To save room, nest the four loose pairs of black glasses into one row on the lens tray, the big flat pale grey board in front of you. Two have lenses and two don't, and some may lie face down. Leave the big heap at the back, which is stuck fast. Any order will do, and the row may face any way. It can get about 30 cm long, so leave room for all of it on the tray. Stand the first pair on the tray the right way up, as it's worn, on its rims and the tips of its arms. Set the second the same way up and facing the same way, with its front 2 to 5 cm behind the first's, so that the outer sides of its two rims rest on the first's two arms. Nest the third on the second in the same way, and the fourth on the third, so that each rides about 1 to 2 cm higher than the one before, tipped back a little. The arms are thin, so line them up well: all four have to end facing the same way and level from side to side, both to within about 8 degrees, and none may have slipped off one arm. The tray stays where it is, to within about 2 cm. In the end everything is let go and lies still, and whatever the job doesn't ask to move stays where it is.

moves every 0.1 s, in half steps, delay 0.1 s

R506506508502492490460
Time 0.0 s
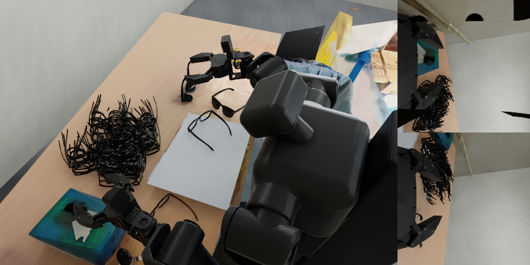C551 R482684482405526517517499599108e590712423 L417687349418526551554503584108e528718286

R511510515505482481460
R521504530507478475460
R525502533506478474460
R528500536505480472460
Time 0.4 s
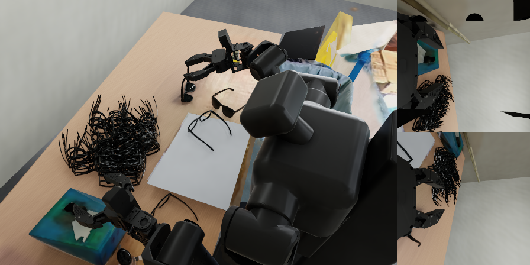C551 R485687484409541502500495600062e595704440 L417687349418526551554503584108e528718286

R530498531505480470463
R532492530504480468476
R533490527503482466489
R533490521501482467500
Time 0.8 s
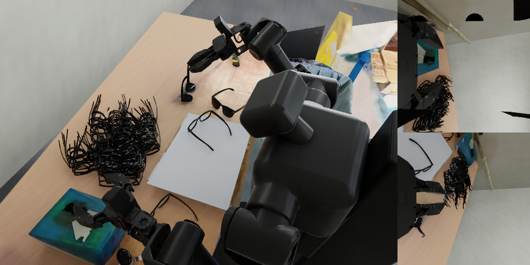C551 R490686489419559491485495599028e599690457 L417687349418526551554503584108e528718286

R532492515500482465500
R536492513500486463500
R537490510500486463500
R542488508500488463500e506374541
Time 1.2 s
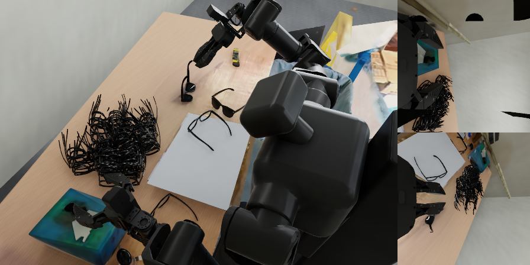C551 R498684491438576482472501596026e601667470 L417687349418526551554503584108e528718286

R547486508499492461500e504370529
R555486507500494459500
R561486505498496460500
R562484502499500461500
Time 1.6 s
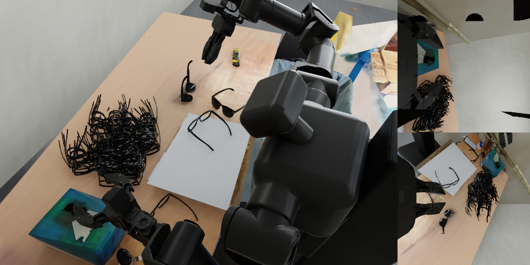C551 R508681491462590476467511594026e602642476 L417687349418526551554503584108e528718286

R563484500501502461500
R563484495500502459500
R562484493500504459500
R560486492499506461500
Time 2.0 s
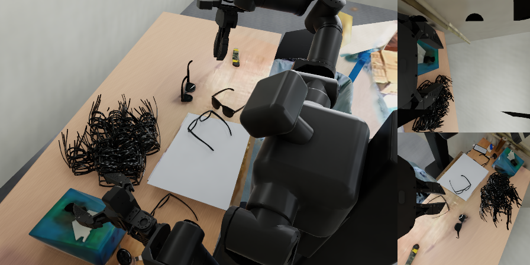C551 R520676490488596476472520594026e599620474 L417687349418526551554503584108e528718286

R551486492499504468500e474414470
R543488495500504474500e478422468
R525492503503504486500
R520494500500504489500
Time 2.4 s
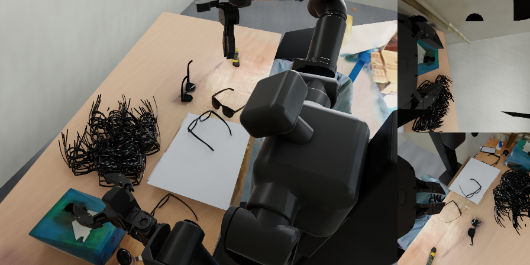C551 R529673488507597475479526594026e594604469 L417687349418526551554503584108e528718286

R523492497499504487500
R521492498499502487500e483454475
R519496499500502489500e482454473
R519494503502504490500
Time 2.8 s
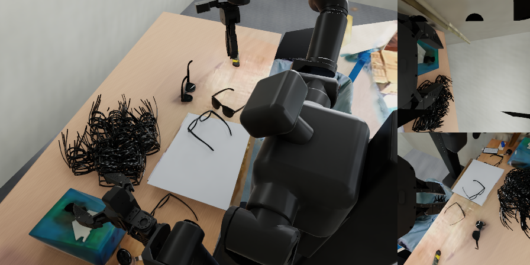C551 R533672487515596474483528594026e591598465 L417687349418526551554503584108e528718286

R517494499501504491500
R516494497499502492500
R517496499499502492500e482468477
R509498501e485472480
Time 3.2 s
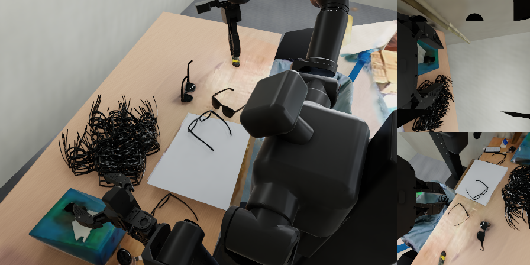C551 R535670486519595474485529594026e590594463 L417687349418526551554503584108e528718286

R507498506
R503502503
R503502501
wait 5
R493522494499490509500
R484542487500480515500
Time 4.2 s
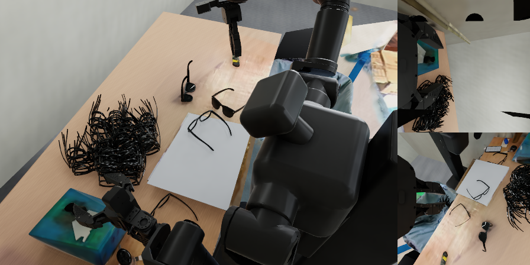C551 R536671486519595475485529595026e589592461 L417687349418526551554503584108e528718286

R476552473498476520500
R467554468499476524500
R464552465502476525500
R463550464501476523500
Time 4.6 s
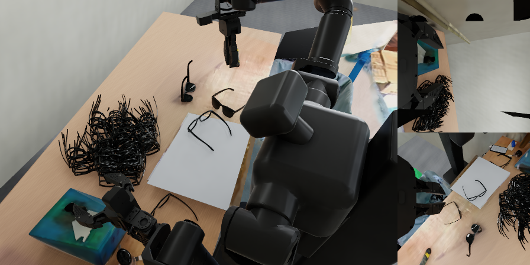C551 R530682483509597478466524591026e597601466 L417687349418526551554503584108e528718286

R462548462500478522500
R463550464502480521500
R462548462504480520500
R461546460504480520500
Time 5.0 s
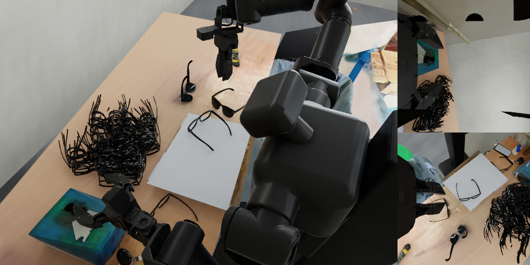C551 R523692476497598481449515585026e602612470 L417687349418526551554503584108e528718286

R461542458504482520500
R460542456503484518500
R459540454503484518500
R461540454506484519500
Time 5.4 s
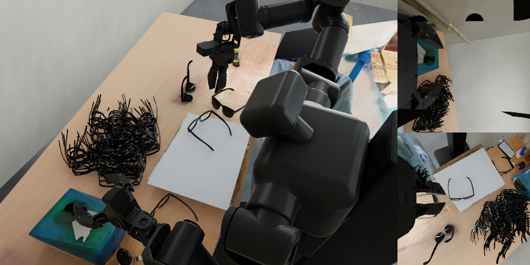C551 R514701468486598484438504578026e604621473 L417687349418526551554503584108e528718286

R463538455506486519500
R469534457503488516500
R480524467500492511500
R486524478500496506500
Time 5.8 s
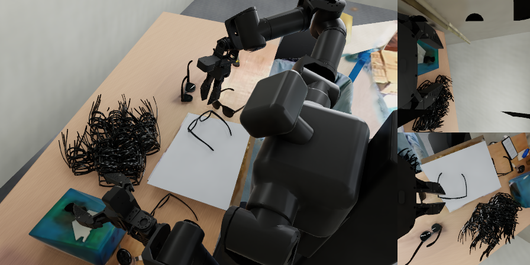C551 R507709460475596486432492572026e604628474 L417687349418526551554503584108e528718286

R486524482502496504500
R489524483501496502500
R486514487500498504500
R487508490
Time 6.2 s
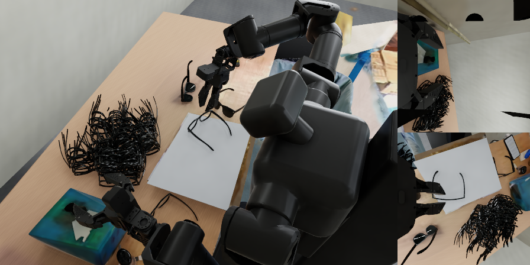C551 R505714457473595486430490571026e603633475 L417687349418526551554503584108e528718286

R490508491500498504500
R489508489e498510501
R496510495
R494510492501498502500
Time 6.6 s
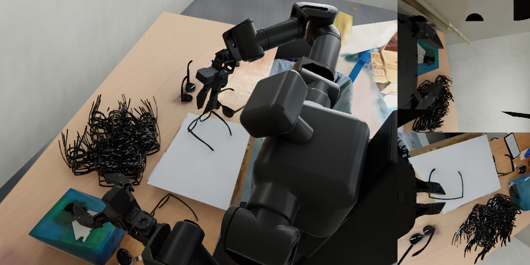C551 R503717456471595486430489570026e602636476 L417687349418526551554503584108e528718286

R490502496
R492498497
R495494498
R496492500
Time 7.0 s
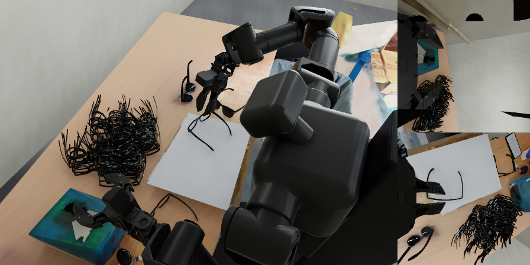C551 R503718455471595486429489570026e601639476 L417687349418526551554503584108e528718286

R496492500
R494494500
R496496500
Re502492499
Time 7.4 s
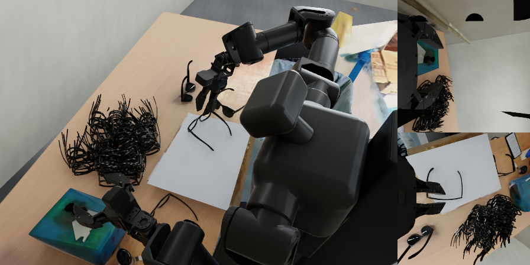C551 R502718455470595486429488570026e601639476 L417687349418526551554503584108e528718286

hold
hold
hold
hold
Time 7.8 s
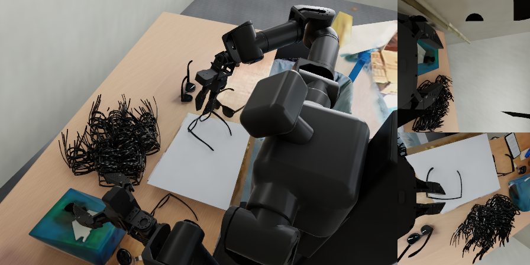C551 R502717455470594487429487570026e601638476 L417687349418526551554503584108e528718286

R502504499
R500498500
R498496501
R499498503
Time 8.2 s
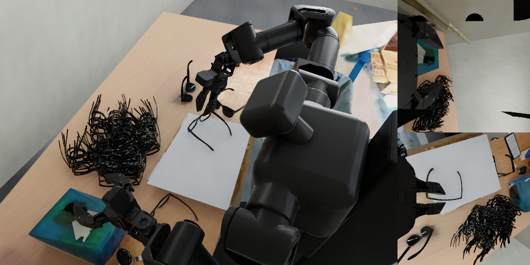C551 R502718455470595486429488570026e601638476 L417687349418526551554503584108e528718286

hold
hold
hold
hold
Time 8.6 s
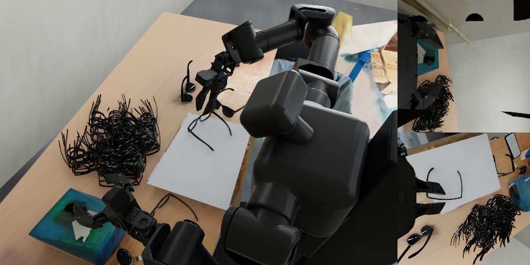C551 R502717455470594486429488570026e601638476 L417687349418526551554503584108e528718286

R494520502
R488538503501500502500
R489530494e498532501
R495528493e497532499
R491524499
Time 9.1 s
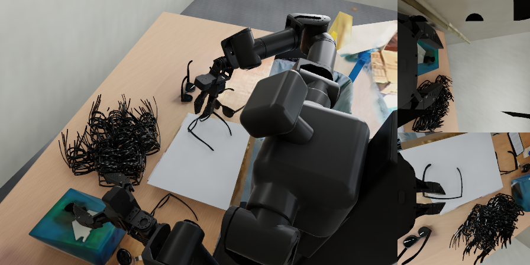C551 R500723455469594487429486570026e600646476 L417687349418526551554503584108e528718286

R494528492
R495522493
R499520492
R498518494
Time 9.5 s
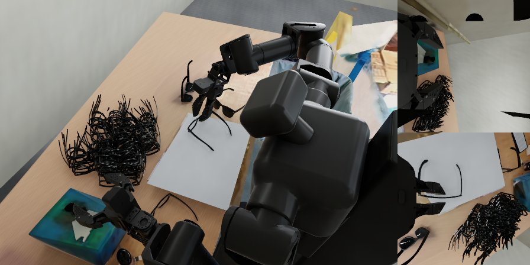C551 R498727455469594487430486570026e599652476 L417687349418526551554503584108e528718286

R498518496
R500518496
R498516494
R500512494
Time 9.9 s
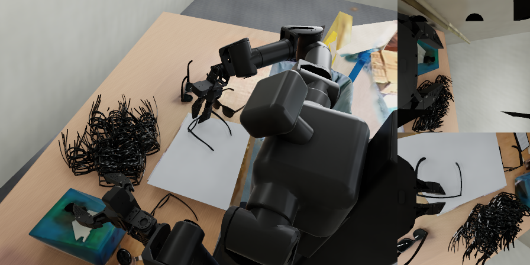C551 R498730455469594487430486570026e598655475 L417687349418526551554503584108e528718286

R503506497
R502504499
hold
R501502497
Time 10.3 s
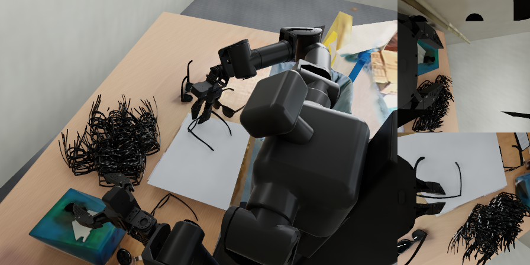C551 R497730455469594487430486570026e598656475 L417687349418526551554503584108e528718286

R503504497
R504502498
R502502499
hold
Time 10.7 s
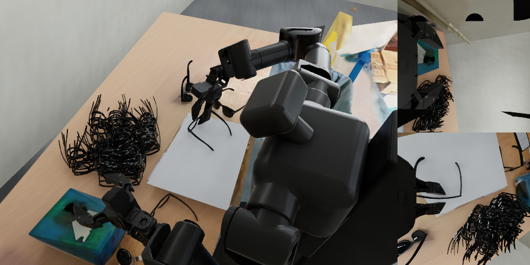C551 R498731454469594487430487570026e598656475 L417687349418526551554503584108e528718286

hold
hold
R499500498500500500474
R499500498500500500474
R500500500500500500483
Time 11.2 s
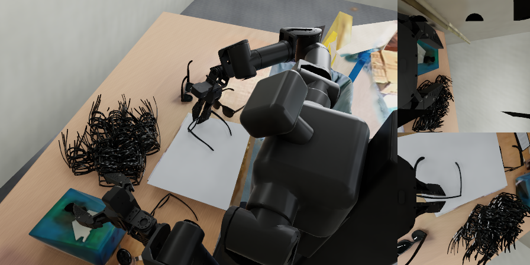C551 R498731454469594487430487570012e598656475 L417687349418526551554503584108e528718286

R500500500500500500495
R500500500500500500495
R500500500500500500495
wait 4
R500482500
R500462500499498503495
R488448488498492505495
